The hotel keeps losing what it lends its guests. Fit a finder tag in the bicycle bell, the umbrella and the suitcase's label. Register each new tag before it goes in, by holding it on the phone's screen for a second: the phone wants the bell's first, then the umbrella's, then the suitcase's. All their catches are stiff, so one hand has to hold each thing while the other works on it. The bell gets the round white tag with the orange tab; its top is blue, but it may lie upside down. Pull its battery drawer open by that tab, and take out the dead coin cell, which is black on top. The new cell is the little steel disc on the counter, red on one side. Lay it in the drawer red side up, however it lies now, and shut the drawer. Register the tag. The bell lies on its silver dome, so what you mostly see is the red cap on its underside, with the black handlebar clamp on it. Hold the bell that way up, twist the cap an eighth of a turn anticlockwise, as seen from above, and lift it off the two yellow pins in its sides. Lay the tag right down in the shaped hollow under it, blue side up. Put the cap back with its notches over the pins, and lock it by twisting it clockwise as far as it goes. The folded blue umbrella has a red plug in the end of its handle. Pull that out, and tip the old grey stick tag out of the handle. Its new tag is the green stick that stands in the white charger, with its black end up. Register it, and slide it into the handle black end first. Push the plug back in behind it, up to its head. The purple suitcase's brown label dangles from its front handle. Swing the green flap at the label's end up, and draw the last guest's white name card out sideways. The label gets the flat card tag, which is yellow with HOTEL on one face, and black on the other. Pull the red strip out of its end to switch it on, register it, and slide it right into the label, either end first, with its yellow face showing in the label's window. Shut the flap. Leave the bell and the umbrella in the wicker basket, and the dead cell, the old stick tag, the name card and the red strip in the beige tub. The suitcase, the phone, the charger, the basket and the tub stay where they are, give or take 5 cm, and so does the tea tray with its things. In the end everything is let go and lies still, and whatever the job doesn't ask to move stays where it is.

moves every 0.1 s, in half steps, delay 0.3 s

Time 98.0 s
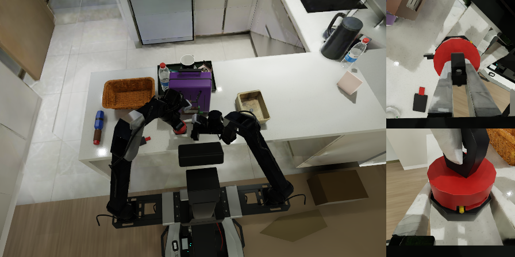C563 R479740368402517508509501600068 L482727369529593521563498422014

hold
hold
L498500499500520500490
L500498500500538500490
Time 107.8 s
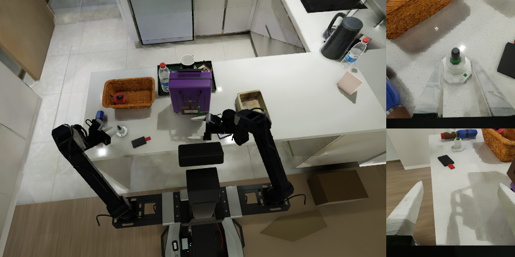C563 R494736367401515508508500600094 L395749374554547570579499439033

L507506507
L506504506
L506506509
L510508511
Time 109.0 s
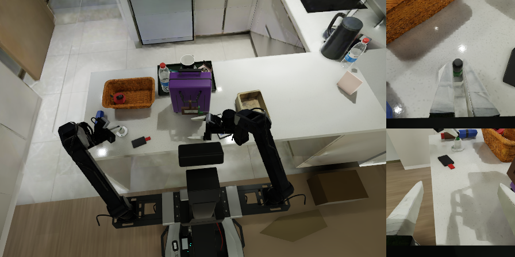C563 R494736367401515508508500600094 L399753379555547570579500438011

hold
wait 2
R486506496490508496489 L499482502
R475512491482516495489 L496464502
R455518481467526493468 L499438502
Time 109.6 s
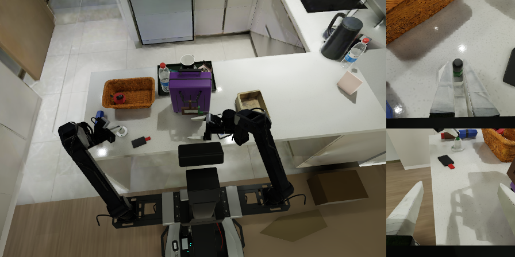C563 R494736367401515508508500600094 L399753379555547569579500438011

R446526480457534489473 L501418506
R436530474452538486463 L542446501479494489490
R432532473449542487476 L580484496455490474490
R435524475453538489487 L617510494441492465490
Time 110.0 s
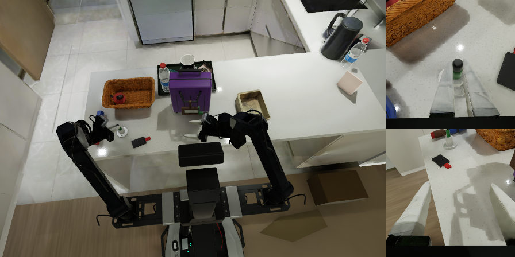C563 R489738367405521521525516595067 L399747378555547569579498438011

R440520476459532490500 L622522494436490462490
R454516487474522493500 L624520495435490461490
R465514495486512496500 L624520495436490462490
R476512504494504498500 L625522494434490463490
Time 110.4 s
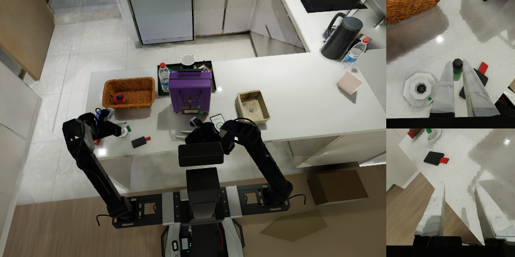C563 R478745362416540537553543573036 L415744378560556557580464452011

R481514507 L625522494434490463490
R489508507 L611518497443492466490
R495504504 L596516497453494470490
L566512497468496480490
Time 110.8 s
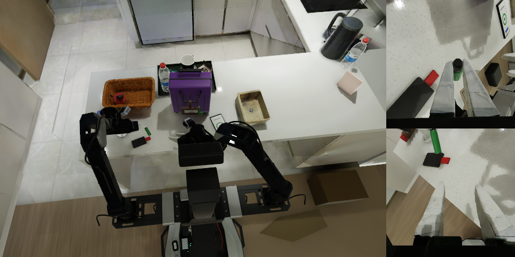C563 R472747362420546539559548564036 L438748376572560536567427486011

L543508499480498487490
L519502503492498495490
L507498504
L501496503
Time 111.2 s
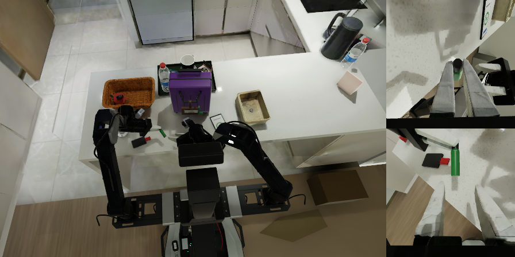C563 R471748362420546539559548564036 L455751375581554521552416514011

hold
hold
hold
R486512510497502501500
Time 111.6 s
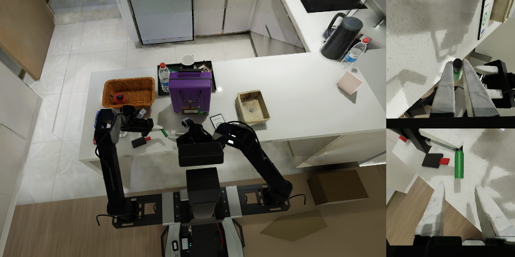C563 R471748362420546539560548564036 L456752375582553521551416516011

R475520517493502503500
R478522517
R481516512
R480510509
R478508505
R481508504
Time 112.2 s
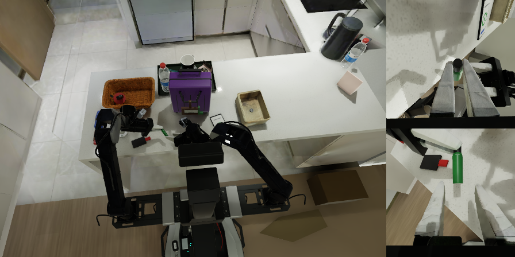C563 R467751364420546539560550562036 L456752375582553521551416516011

R489506502
R489504502
R490504505
R487506506
